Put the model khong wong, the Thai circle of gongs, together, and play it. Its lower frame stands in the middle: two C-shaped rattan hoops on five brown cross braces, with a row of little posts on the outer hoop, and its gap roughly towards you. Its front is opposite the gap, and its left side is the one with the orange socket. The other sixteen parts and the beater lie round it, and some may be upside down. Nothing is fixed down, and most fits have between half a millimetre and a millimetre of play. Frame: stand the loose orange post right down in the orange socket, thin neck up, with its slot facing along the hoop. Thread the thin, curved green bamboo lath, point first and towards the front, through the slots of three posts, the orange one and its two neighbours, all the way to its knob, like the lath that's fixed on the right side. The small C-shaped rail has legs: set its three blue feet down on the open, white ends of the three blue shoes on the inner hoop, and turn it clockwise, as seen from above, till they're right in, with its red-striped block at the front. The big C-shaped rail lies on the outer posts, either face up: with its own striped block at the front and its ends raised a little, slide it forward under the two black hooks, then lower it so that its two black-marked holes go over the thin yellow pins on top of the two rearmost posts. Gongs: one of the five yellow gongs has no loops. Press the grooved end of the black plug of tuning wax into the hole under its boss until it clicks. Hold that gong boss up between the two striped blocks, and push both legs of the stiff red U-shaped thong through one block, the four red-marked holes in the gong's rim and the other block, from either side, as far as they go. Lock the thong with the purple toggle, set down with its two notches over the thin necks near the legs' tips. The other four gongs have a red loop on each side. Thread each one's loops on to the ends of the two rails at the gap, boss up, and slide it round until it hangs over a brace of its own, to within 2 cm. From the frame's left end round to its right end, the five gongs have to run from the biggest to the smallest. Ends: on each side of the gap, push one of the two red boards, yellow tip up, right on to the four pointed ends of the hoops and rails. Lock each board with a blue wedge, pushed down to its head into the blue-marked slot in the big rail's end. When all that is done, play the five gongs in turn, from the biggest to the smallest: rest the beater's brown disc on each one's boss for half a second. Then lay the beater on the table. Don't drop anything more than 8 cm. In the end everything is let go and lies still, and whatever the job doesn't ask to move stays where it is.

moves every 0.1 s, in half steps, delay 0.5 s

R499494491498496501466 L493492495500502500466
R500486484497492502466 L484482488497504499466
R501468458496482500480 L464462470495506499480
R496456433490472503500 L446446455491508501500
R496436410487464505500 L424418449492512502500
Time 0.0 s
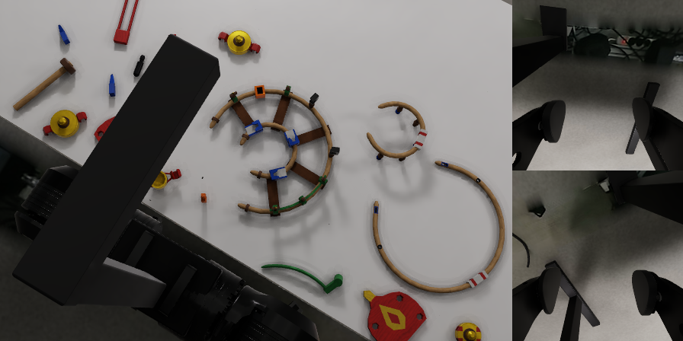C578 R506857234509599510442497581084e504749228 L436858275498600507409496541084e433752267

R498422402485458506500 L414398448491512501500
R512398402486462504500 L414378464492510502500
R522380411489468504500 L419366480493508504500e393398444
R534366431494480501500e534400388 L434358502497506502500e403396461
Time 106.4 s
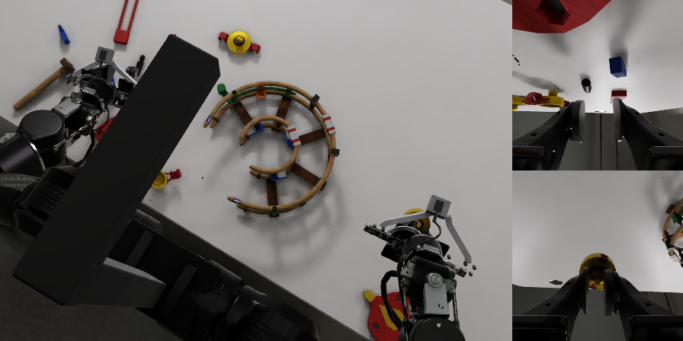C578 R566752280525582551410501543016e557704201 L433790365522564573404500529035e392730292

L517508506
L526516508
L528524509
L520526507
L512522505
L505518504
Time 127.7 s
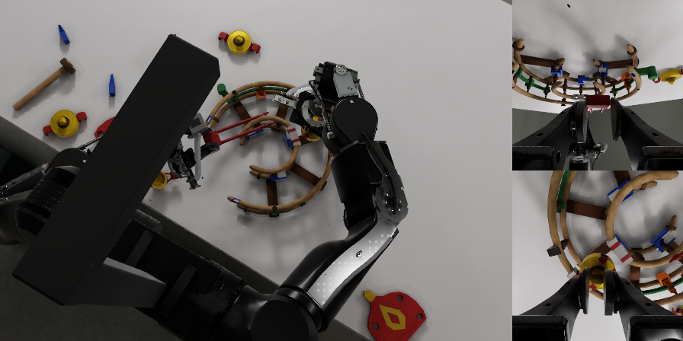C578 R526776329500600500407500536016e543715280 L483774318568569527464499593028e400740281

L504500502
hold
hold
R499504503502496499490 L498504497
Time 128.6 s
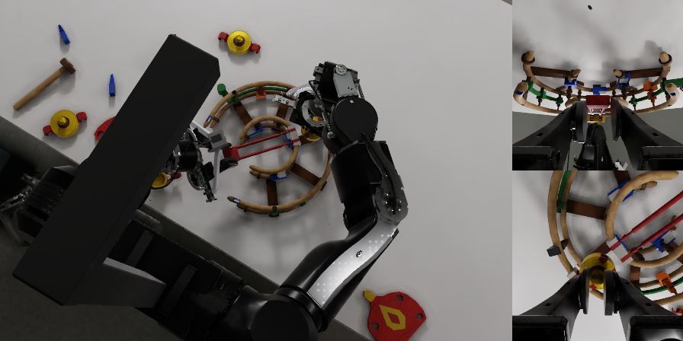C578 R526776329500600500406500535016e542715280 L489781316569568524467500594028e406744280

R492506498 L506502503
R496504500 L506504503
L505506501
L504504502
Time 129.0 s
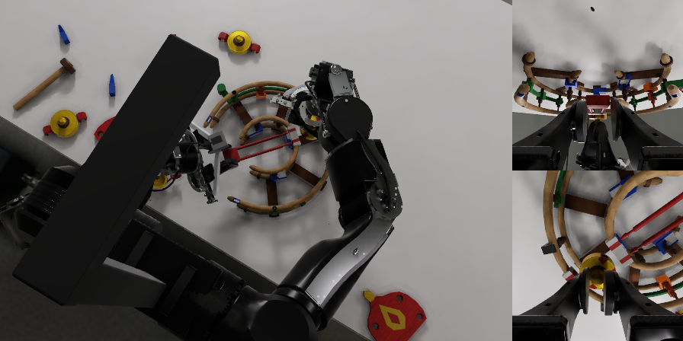C578 R526780329502600501405501532016e541716281 L489781316569568525466500594028e406744280

L504502502
L504502502
L505500501
L505500501
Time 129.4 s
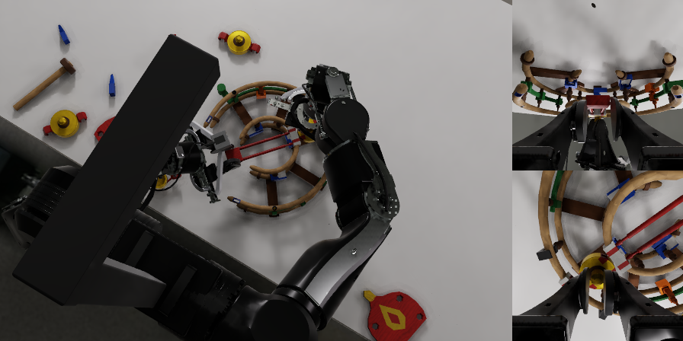C578 R525780329502600500405501533016e540717281 L490782316568569525466500594028e407745280

L505498501
L505498501
hold
hold
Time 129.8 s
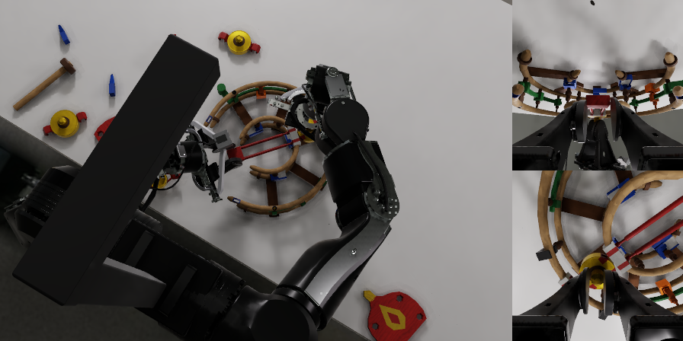C578 R525781329502600500405501533016e540717281 L491782317569568525466500594028e408745280

hold
hold
L508502502
R502500499502500499490 L517502506
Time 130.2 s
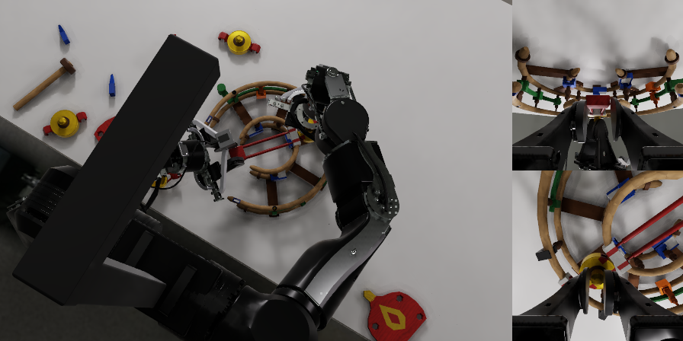C578 R525781329502600500405501533016e540717281 L492782317568568525466500594028e409746280

L520500507
L518502508
L512502505
L507500500
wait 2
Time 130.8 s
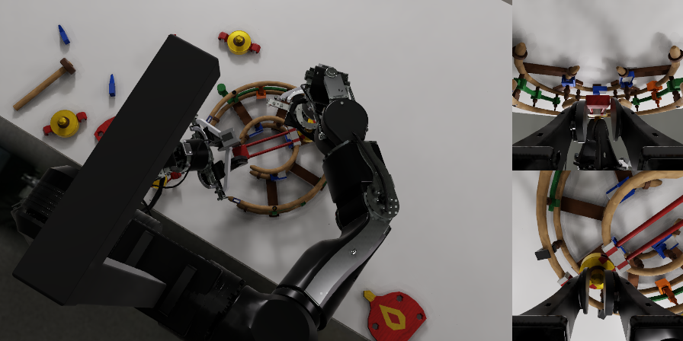C578 R525781329503600501405502532016e540717281 L494782318568568525465500594027e411746281

hold
hold
R498500497500500500508 L507502500501502497508
R498500497 L513504502500500496500
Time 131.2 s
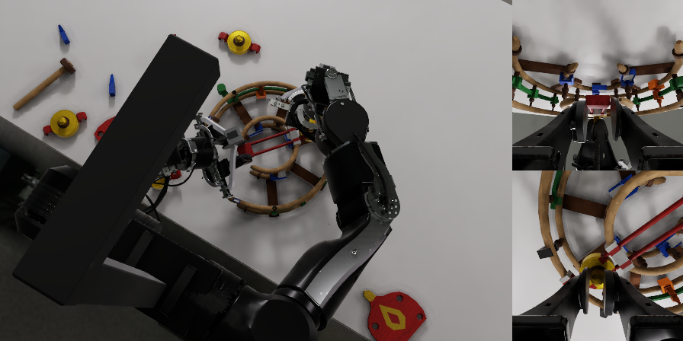C578 R525781329503600502405502533016e540717280 L496782319568568525465500594027e413747282

R498502497 L516506504501500495500
R501502497 L520504507501500495500
R503502498 L520504507501500495500
L517504506501500495500
R498502497 L511504503
R493502495 L507504500
R493502495 L504504500
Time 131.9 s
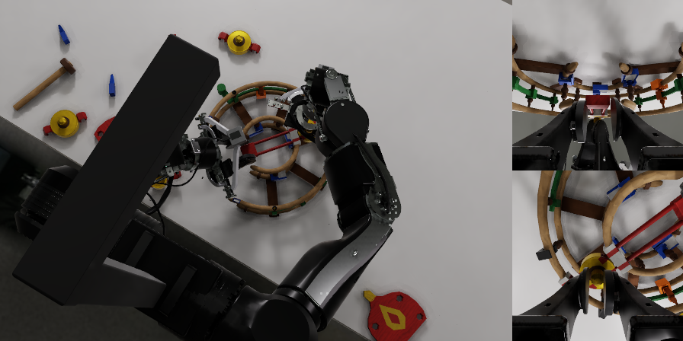C578 R525780329503600502405502532016e541717280 L498783319570567525466500594028e414748282

R493502495 L504504500
R493502495 L504504500
R493502495 L504504500
R493502495 L504504500
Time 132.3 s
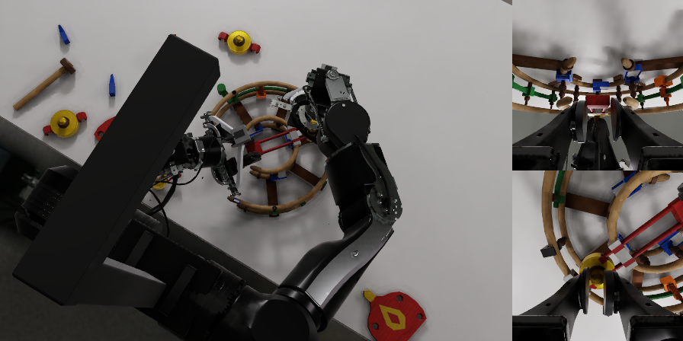C578 R527780330505600503406503533016e541717280 L500783320572565526466500594028e416748282

R493502495 L504504500
R493502495 L504504500
R493502495 L504502500
R493502495 L503504501
R493502495 L504504500
R493502495 L504504500
R491500496498498504500 L503502501
R491496496
R492494498 L503502501
R492494498 L504502502
R492496498 L505502501
R506502506 L503502501499500498500
R506504506 L501502502
R506508506
R506506506 L499502503
R503502505 L501502502
R506498506 L502502503502500499500
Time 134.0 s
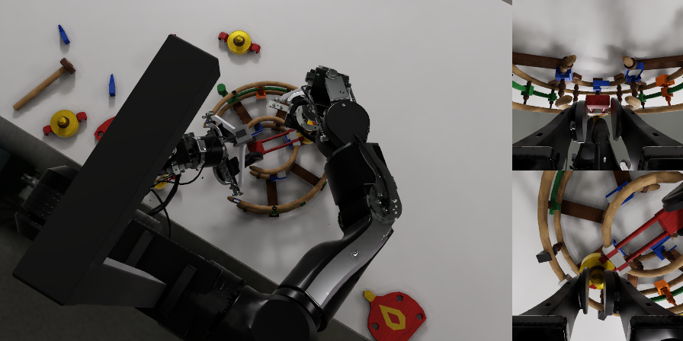C578 R524780328501600501405501533016e541717280 L501783320572564526466501594028e417749282

R508496507 L504502502
R508496507
R508498507
R508498507
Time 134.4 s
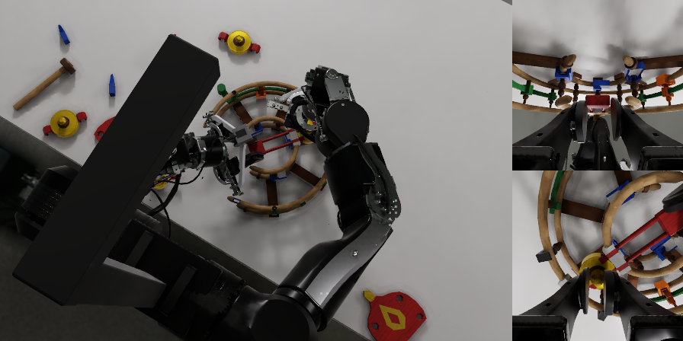C578 R524780328501600501405501532016e541717280 L501783320573564525466501594028e417749283

R508498507
R507498505
R507498505
R507498505
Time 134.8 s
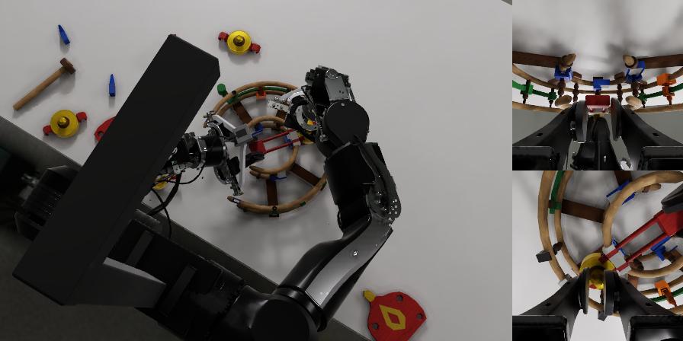C578 R525780329502600501405501532016e541717280 L502783320573563526467501594028e417749283

R507498505
R506498503
R504498502
R504500502
hold
L505502501
L512504505501500497500
L516504507
L516502507
L509500504
L506498503
L505498501
L505498501
L505498501
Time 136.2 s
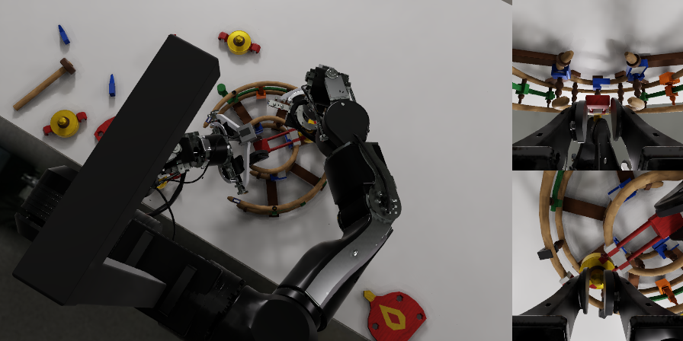C578 R525780329503600502405502532016e541717280 L504784321574562526467501594028e419749283

L504498502
L504498502
L505498501
L505498501
L504498502
L504498502
L504498502
L504496502
R499498498 L505496501
R501498497 L506494503
R502502496 L508494502
R502506499 L509496504
R499506498 L512496505500498500500
R498508497 L515496505
R497504499 L515494505
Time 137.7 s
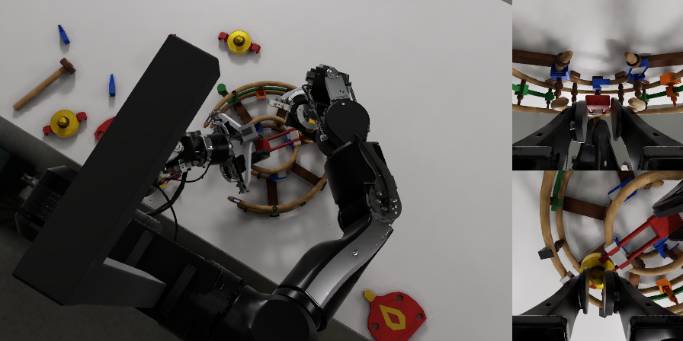C578 R525780329502600502405502532016e541717280 L504784321574563526467501594028e419750284

R497500499 L515494505
R499498498 L516494507
R501496497 L517492506
R499500498 L517492506
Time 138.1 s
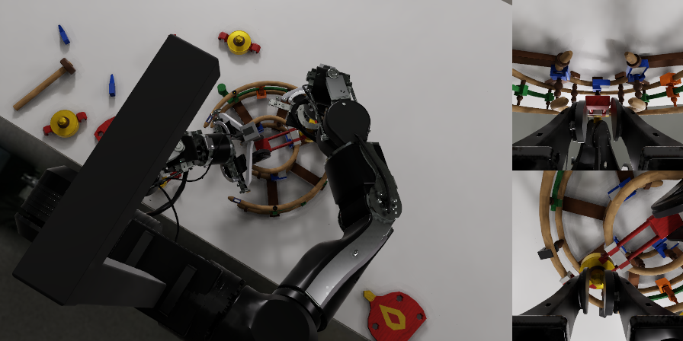C578 R525780329502600502405501532016e541717280 L505784322572564526466500594028e420750284

R500508496 L517492506
R500508496 L517492506
R495506496 L517492506
R495502496 L516490504
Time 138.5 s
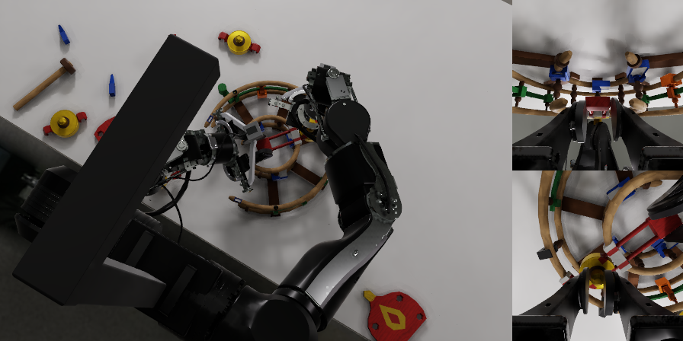C578 R526780329502600502405501532016e541717280 L506785322572565526466500594028e422750284

R494500494 L516490504
R494500494 L516490504
R497500495 L514488504
R496502493 L514488504501500495500
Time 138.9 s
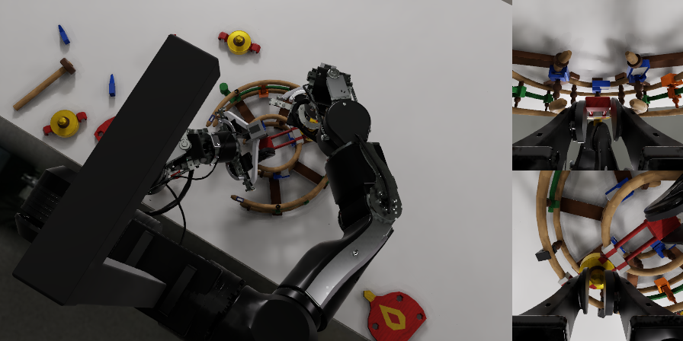C578 R526780330503600503405502533016e541717280 L507785323572565526466500594028e423750285

R496500493 L514488504501500495500
R497500495 L513488502
R497502495 L513488502501500495500
R497502495 L511488503501500495500
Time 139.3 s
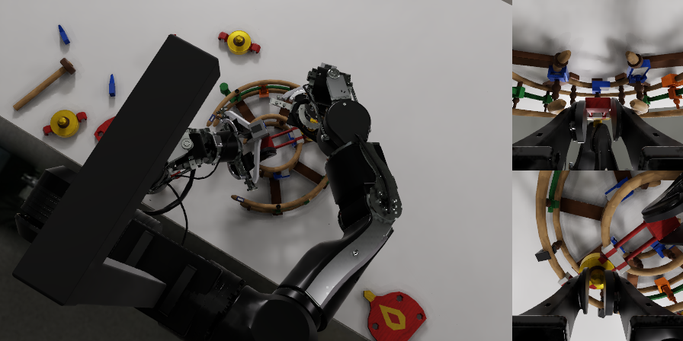C578 R526780330503600503406502533016e541717280 L507785323571565526466500594028e423751285

R497502495 L511488503500500493500
R495500496 L511488503500500493500
R496500498 L511488503
R496502498 L511488503
R496500498 L511488503
R496500498 L511488503
R496500498 L511488503
L511488503
L511488503
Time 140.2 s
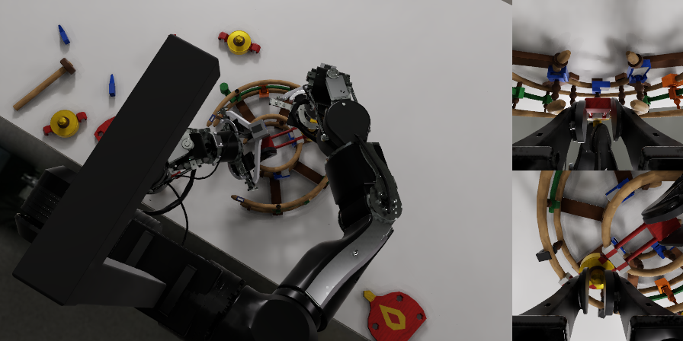C578 R526780329503600502405502533016e541717280 L508785323572565526466500594028e423750285

L511488503
L511488503
L500488500500500496500
L492490498
L489486497
L488482495
L493484500
R506500506 L498486504
R507500508 L499488505
R506500506 L499488505
R506500506 L500488504
R506500506 L500488504
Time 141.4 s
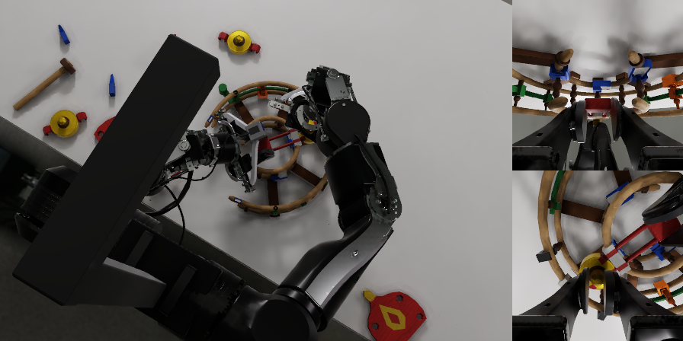C578 R525780328501600500405501532016e541717280 L506785322572565525466501594028e422750284

R505500504 L500490504
R505498504 L499494503
R505498504 L499494503
R504498502 L502496503
R504498502 L502496503
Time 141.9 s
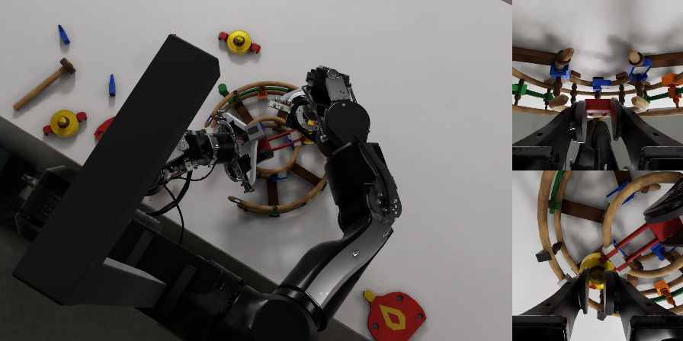C578 R525780328502600501405501532016e541717280 L506784321572565525466501594028e422750284

R504498502 L502496503
R504498502 L502498503
R504498502
hold
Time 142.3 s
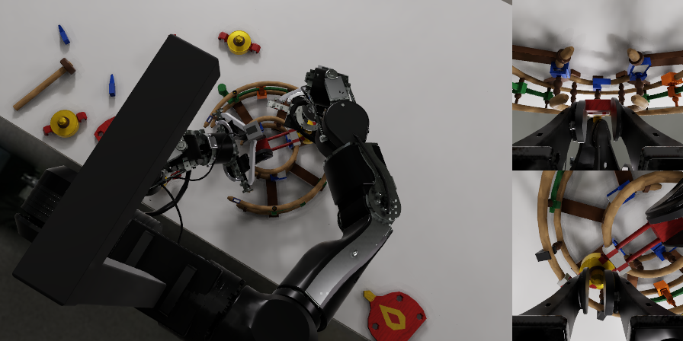C578 R525780329502600501405501532016e541717280 L506784322572564525466501594028e421750284

L501498502
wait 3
L501496502
L503494501502498499500
L501492502
L501490502
L504492500
L508494502
L511494503
L513494502
L515494503
L515494503
R498500497 L513494502
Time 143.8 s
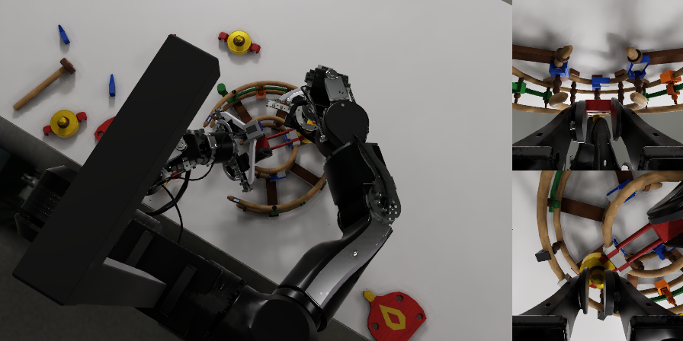C578 R524781329502600502405501532016e541718280 L505783322572565526466500594028e421750284

R496500498 L513494502
R496500498 L510494501
R496500498 L510494501
L510494501
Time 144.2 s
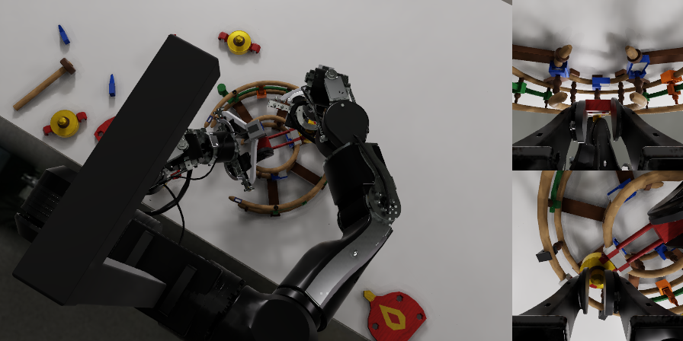C578 R525781329503600502405502532016e541717280 L506783322572565526466500594028e422750284

L510494501
L507494500
R496498500 L505494501
R496498500 L505494501
R496500500 L504496500
R495500499 L503496501
R495500499 L503496501
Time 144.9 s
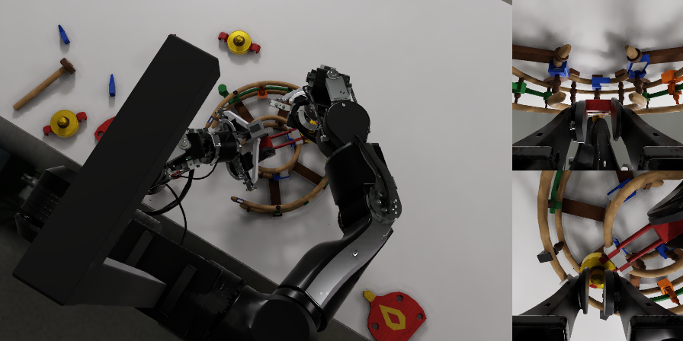C578 R526781329503600502405502532016e541717280 L507784322571565526465501594028e423750285

R496498500 L503496501
R496498500 L503496501
L503496501
L503496501
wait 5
R495502499 L503498501
R494506497 L501500502501502497500
R492508498 L504500500
R489510497 L505498501
R489506497 L507498500
R489504497 L508498502
R489502497 L508498502
R488498495 L510498501
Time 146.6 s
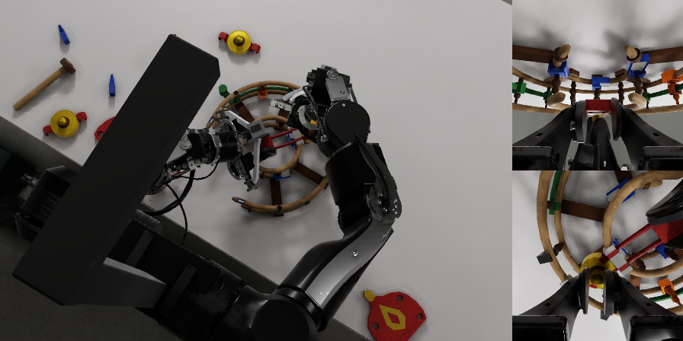C578 R526781329504600502406503533016e541717280 L508784323572564526466501594028e423750285

R486504496 L510498501
R486508496 L508498502
R489510497 L505500501
R486512496 L505500501
